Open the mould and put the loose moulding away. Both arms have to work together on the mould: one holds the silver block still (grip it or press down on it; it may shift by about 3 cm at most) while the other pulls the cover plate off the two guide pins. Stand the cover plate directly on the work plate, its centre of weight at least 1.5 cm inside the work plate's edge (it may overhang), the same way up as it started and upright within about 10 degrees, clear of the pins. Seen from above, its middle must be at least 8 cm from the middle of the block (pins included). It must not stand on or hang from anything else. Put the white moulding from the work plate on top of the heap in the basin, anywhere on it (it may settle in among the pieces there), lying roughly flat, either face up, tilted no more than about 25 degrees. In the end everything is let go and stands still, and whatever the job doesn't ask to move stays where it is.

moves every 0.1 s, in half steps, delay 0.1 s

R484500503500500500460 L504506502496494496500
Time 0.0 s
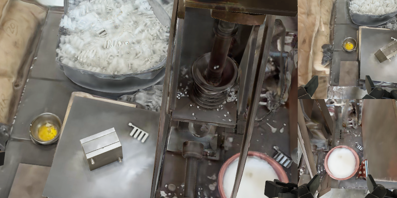C561 R575702315505587549599501488089e544655166 L413704334504588547599502488089e418654184

R470500503498498498460 L510512504494488490500
R428500509496498496460 L524526509483470479500
R392500513494496496460 L537538514476456467500
R351500519492496496460 L549548522466442457500
R327500520490494496460 L553554528460434452500
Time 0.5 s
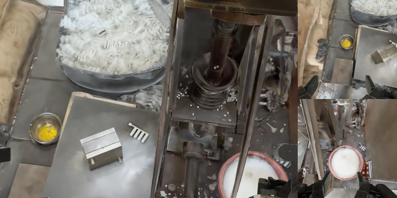C561 R566702316507588548599498490049e545655167 L417708335508590542599490502089e418650187

R311500523488494495460 L553556530456428448500
R307496525486494495467 L555558532454426446500
R305496529486494495478 L556558534454426446500
R303496531484494495488 L558556533454426446500
R301498533482494497500 L558554533454426446500
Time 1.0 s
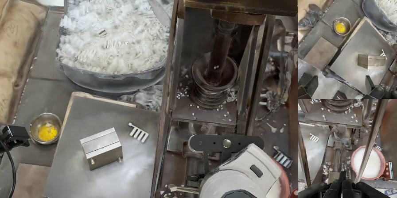C561 R533702320509589545600492495001e547649172 L427720339525593526581465548089e420638203

R299500533482494497500 L558554533454426446500
R299502535480494497500 L558554535456426446500
R299504535480494497500 L556554538456426446500
R316514542482496497500 L554554542457426446500
R334524554482496497500 L552554544457424446500
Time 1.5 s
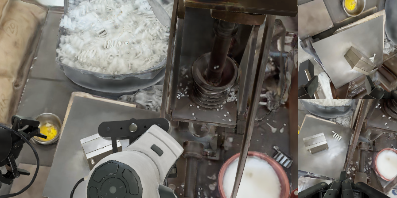C561 R497702324511591540599487502001e542637189 L438731342548586517536464586089e419630221

R371540568486498495500 L554556544459424446500
R399552577488500495500 L556558542458426448500
R428566585490500496500 L558568537460430452500
R442576593492500498500 L560576533462434456500
R463592602 L547566528470448465500
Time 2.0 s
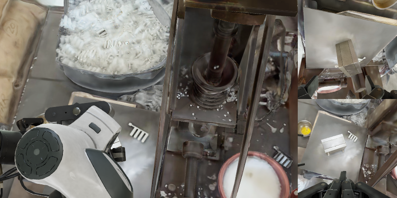C561 R477711333514593533599484505001e536629214 L449742349567571523483485597089e417626237

R475604607 L537556522477462475500
R487616613 L519532517487476487500
R491622615498502506500 L507512516494486492500
R491620611498502508500 L501498514500492498500
R489616605498500508500 L501490514
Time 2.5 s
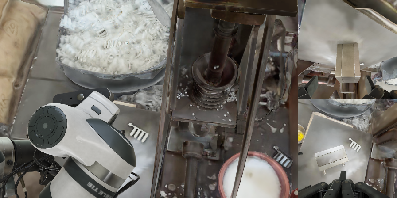C561 R477730351516593533598481505001e537628241 L455752350571565527464501593089e417625249

R486592585498500508500 L501490512
R487568569498502506500 L503490512
R486538545 L502492508
R485512529 L502494506
R487498517 L500496502
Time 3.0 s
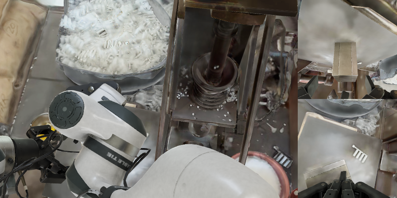C561 R477746363513595530599485506001e543633263 L455751352571565529462500593089e417625249

R493492512
R496492510
R500492510
R502494508
R502496506
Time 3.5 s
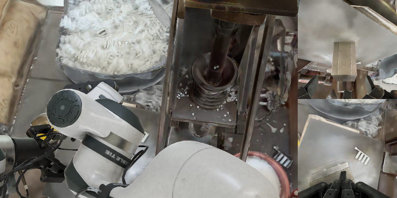C561 R475746364513594531599485505001e543634265 L455751352571564529462500592089e416625249

hold
hold
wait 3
L508508500
L518516503500498500500
L528526509
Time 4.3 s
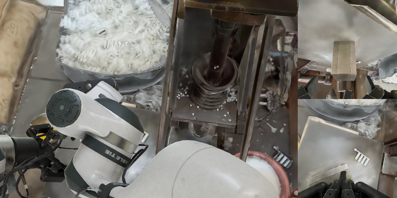C561 R475745365513594532599485505001e543634265 L455750353571564530461500592089e417625249

L535536512500498500500
L537544512
L535546514500500502500
L531544519
L529540521
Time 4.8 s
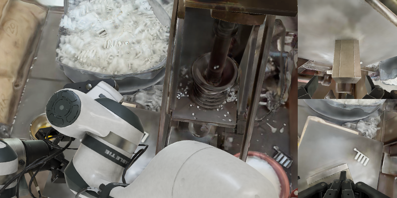C561 R476745365513594531599485505001e543634265 L460754353571563532458501591089e418626252

L529538521
L527536519
L521530517
L513524515
L505516512502504504460
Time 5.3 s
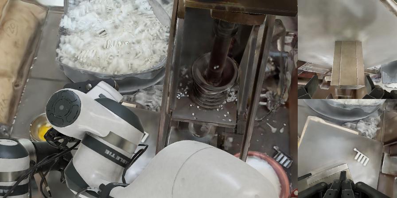C561 R476745365513594531599485505001e543634265 L465758354570564531458502591089e419626258

L500510510502504502460
L500510508502504502460
L504510504502504502460
L506510502502504500460
L506510502502504500460
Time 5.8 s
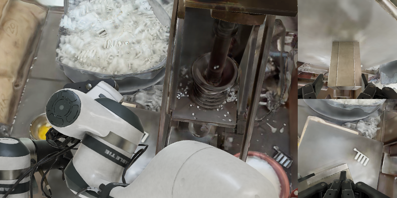C561 R476745365513594531599485505001e543634265 L464758355570564532457501590073e419626258

L506510502502504500460
L506510502
L506510502
L506510502
L506510502
L506510502
L506510502
L506510502
L506510502
L506510502
L506510502
L500506506500506500490
L495500512500508500490
L493498516500510500490
L489498523500512500490
L489498521500512500490
L491498518500512500490
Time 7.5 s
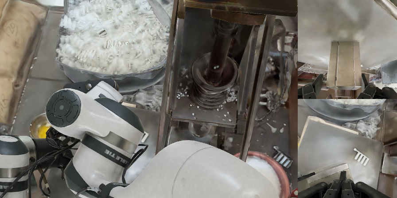C561 R476745365513594531599485505001e543634265 L464758356571564530460501592073e419627259

L491498516502506500490
L491498514502502500490
L491498514502498502490
L491498514502496502490
L491498514502494502490
L491498514502492502490
L491498514502492502490
L491498514502492502490
L491498514502492502490
L491498514502492502490
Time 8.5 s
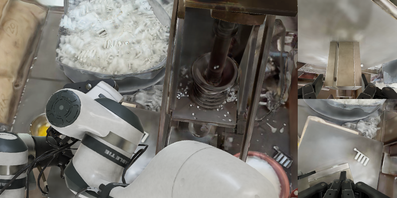C561 R476745365513594531599485505001e543634265 L464758356571564529462501593073e419627261

L491498514502494502490
L491498512
L490498510
L490498510
L490498510
L490498510
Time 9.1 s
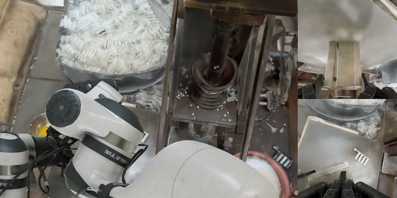C561 R476745365513594531599485505001e543634265 L464758357571564530461501592073e419627261

L490498510
L490498510
L490498508
L492498508
L492498506
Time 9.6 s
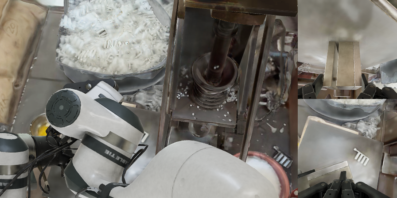C561 R476745365513594531599485505001e543634265 L464758357571564531460501591073e419627261

L492498506
L494498506
L494498506
L494498504
L494498504
L496498502
L496498502
L496498502
L496498502
L496498502
L498498502
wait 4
R500514504 L502500492
R498528510 L505500486
R497538512 L505500486
R497548516 L505500486
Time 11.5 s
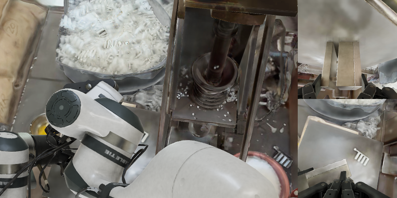C561 R476746365513594531599484505001e543634266 L463758358570564531459500591073e419627261

R495548514 L505500486500500500516
R491544514 L505500486500500500516
R487536513 L497500484500500500516
R485530513 L499500476498500496509
R485524513 L497502468494502494500
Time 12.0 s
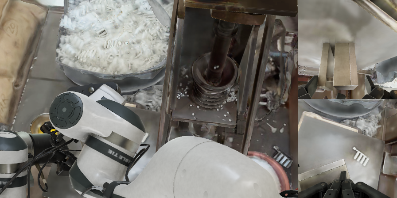C561 R477751365515594530598483505001e543636269 L461758360568565533459496591089e419627260

R485520513504500504500 L492506462494502492500
R485518513504500506500 L490506458492502492500
R485516513504500506500 L488506455492504492500
R485516513504500506500 L488502449492506492500
R485518513 L489498442492506490500
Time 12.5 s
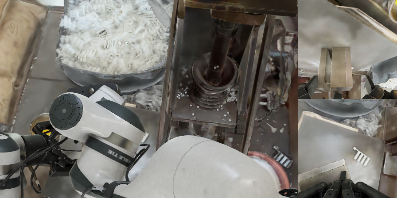C561 R477752365515594530598483505001e543636269 L455758359566566535457495590089e418626259

R486516511 L501500438492508490500
R490512506 L511502437492508490500
R494510502 L531508439492510490500
R496510500 L545516440492510490500
R498510498 L553520444492512490460
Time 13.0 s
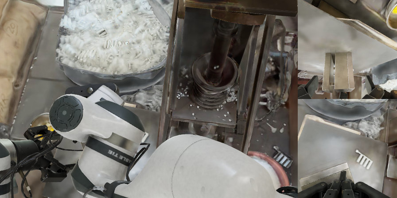C561 R475752367513594533599485504000e543637270 L451758355566566535457495590089e417626256

R498510498 L560522445492510490460
R500510498 L558516453491508488460
R500510496 L550514460491506488460
R500510496 L543510466492506490463
R500510496 L539510468492504490473
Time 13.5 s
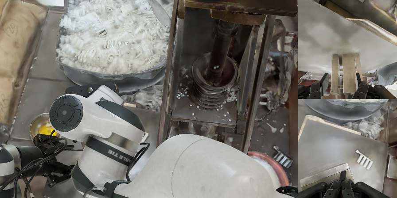C561 R475752367513594533599485504000e543637270 L454760352567566533460495591050e417626256

R500510496 L539508470492504490483
R500510496 L539508470490504490493
R500510496 L533508472492504492500
R500510496 L521508483492502494500
R500510496 L510504492494500496500
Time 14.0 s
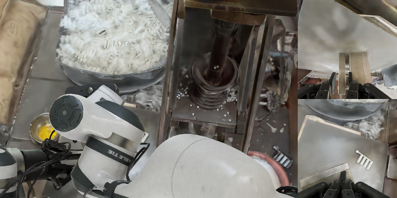C561 R475752367513594533599485504000e543637270 L458761349570565530462498592028e418626256

R500510496 L504502500
R500510496
R500510496
R500510496
R500510496
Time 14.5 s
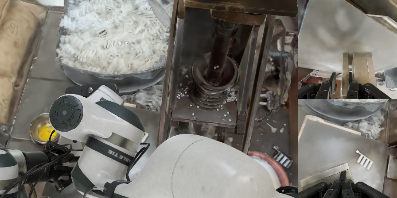C561 R475752367513594533599485504000e543637270 L459761348571564529462501592028e418626256

R500510496
R500510496
R500510496
R500510496
R500510496
R500510496
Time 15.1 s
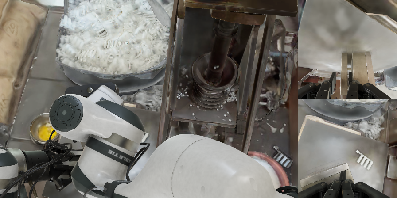C561 R475752367513594533599485504000e543637270 L459761348571564529462500592028e418626256

R500510496
R500510496
R500510496
R500508496 L498502500
R500506496 L498502502
R500506496 L502506504
R500506496 L506508504
R500506496 L510512506
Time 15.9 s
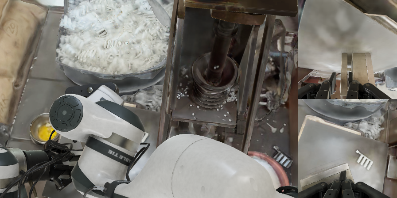C561 R475752367513594533599485504000e543637270 L459761348571564529462501592028e418626257

R500506496 L514514507
R500506496 L516516507
R500506496 L516516509
R500506496 L516516509
R500506496 L516516507
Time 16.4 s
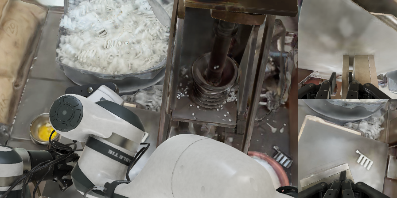C561 R475752367513594533599485504001e543637270 L461763348571565527463502593028e419627260

R500506496 L516516507506498502500
R500506496 L518516509506498502500
R500506496 L514514507506498502500
R500506496 L508512506
R500506496 L500508504504498504472
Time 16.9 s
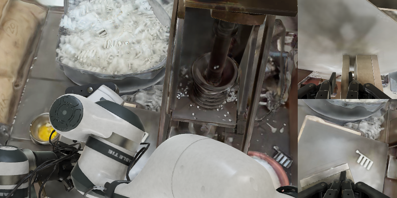C561 R475752367513594533599485504000e543637270 L464765349572564527463503593028e419627263

R500506496 L496504502504498504472
R500506496 L496504502504498504476
R500506496 L498504498504498502484
R500506496 L498504498504498502485
R500506496 L498504498504498502485
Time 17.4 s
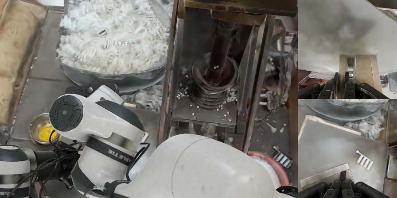C561 R475752367513594533599485504000e543637270 L464765350572564528462502593016e420627263

R500506496 L498504498
R500506496 L498504498
R500506496 L498504498
R500506496 L498504498
R500506496 L498504498
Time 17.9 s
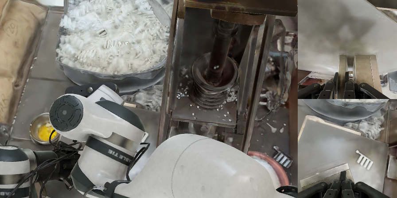C561 R475752367513594533599485504000e543637270 L464765350572564528462501593016e420627263

R500506496 L498504498
R500506496 L498504498
R500506494 L498504498
R500506494 L498504498
R500506494 L498504498
R500506494 L498504498
R500506494 L498502498
R500506494 L500498500
R500506494 L504498492
R500506494 L507498486500502502490
R500506494 L513498475
R500506494 L517498467500504502490
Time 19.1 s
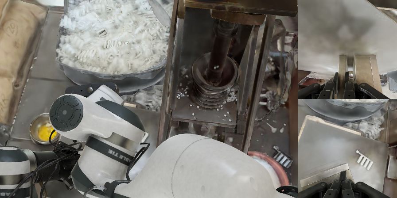C561 R475752367513594533599485504000e543637270 L464765350571564529462501592016e420627263

R500506494 L522498451
R500506494 L529498437
R500506494 L534498418498506500490
R500506494 L540498404498506500490
R500506494 L534498408498506500490
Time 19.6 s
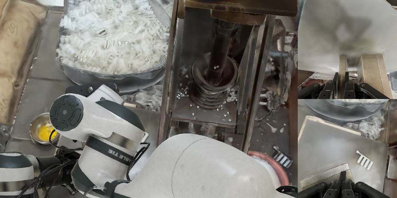C561 R475752367513594533599485504000e543637271 L467765345571564530462500592016e420627259

R500506494 L522498419
R500506494 L509498440
R502506492 L500498458
R502506492 L499498470
R502506492 L497498476
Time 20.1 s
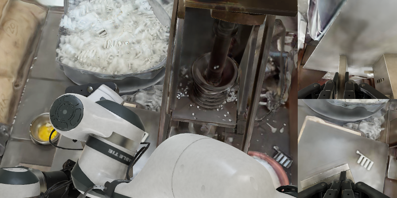C561 R475752368513594533599485504000e543637271 L471765337571564528463500593016e420626253

R502506492 L499498480
R502506492 L499498480
R502506492 L499498480
R502506492 L499498484
R502506492 L500498490
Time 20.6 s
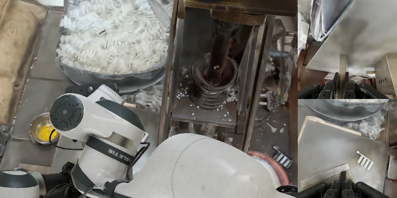C561 R475752368513594533599485504000e543637271 L471765335571564528464500593016e420626252

R502506492
R502506492
R502506492 L502498504
R502506492 L502498506
R502506492 L502498506
R502506492 L502498506
R502506492 L502498506
R502506492 L502498506
R502506492 L502498506
R502506492 L502498506
R500490490 L500500502
R497474486 L500502500
R492438466 L500502500500500500531
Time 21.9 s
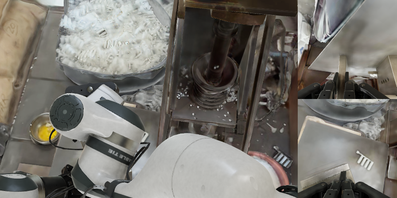C561 R475752368513594533599485504000e543637270 L471765333571564528464500593016e420626250

R488402447 L500502500500500500531
R490354412 L500502500500500500530
R503316386502498492500 L498502500500500500520
R520298363505498488500 L494486498500500500511
R533298348509500486500 L490470498
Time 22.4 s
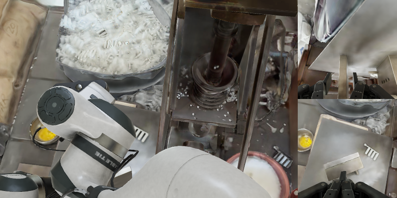C561 R467738358507596528600492505001e541633258 L471765333571565527464500593046e419626249

R559320349511502485500 L482438495
R580340356511502487500 L474410493
R612372375514504491500 L478394507500504510506
R635394390514504495500 L485388519501508520506
R666426406514506499500 L510396554500520542500
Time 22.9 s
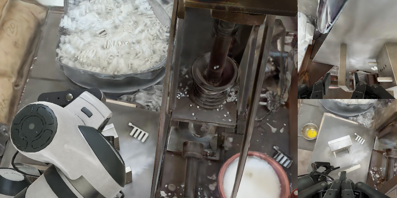C561 R473710337510595531599489504001e537628220 L470755333571567523469501595050e418626240

R688450415514508501500 L532410591499530560500
R707474425514508505500 L560444631497536570500
R717488428516508507500 L577480661495538572500
R719494432518508509500 L586516678493538568500
R652496445516502507500 L567534645490526546500
